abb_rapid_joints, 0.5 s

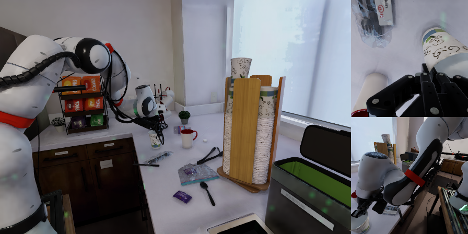R joints 18 34 10 -106 -17 162 29, 645 352 103, 32 16 -93, -20 97 10, 7. Camera 143 -574 512, 54 79 -27, 82 -58 -4
MoveAbsJ [18.4,34.3,10.3,-105.6,-17.0,161.6,29.3], vmax, fine, tool0;
g_MoveTo 7.2;

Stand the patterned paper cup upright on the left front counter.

MoveAbsJ [18.2,34.5,10.3,-106.3,-17.0,162.7,29.3], vmax, fine, tool0;
g_MoveTo 0.0;
